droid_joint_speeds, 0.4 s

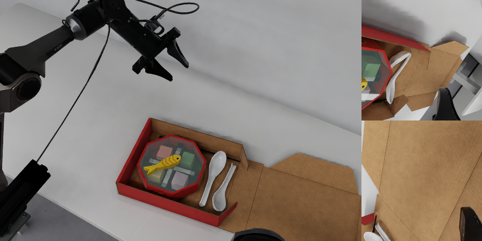R joints -77 83 -31 54 60 -49, 194 -442 93, 66 21 -72, -63 -37 -68, 21. L joints -13 115 -112 -42 71 -44, 433 44 247, 16 -70 -70, 53 -54 66, 46. Camera -201 -297 984, 54 28 -79, 46 -89 0

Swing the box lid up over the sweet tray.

[-0.01, 0.00, 0.00, 0.00, 0.01, -0.01, 0.80, 0.00, 0.00, 0.00, 0.00, 0.00, 0.00, 0.53]
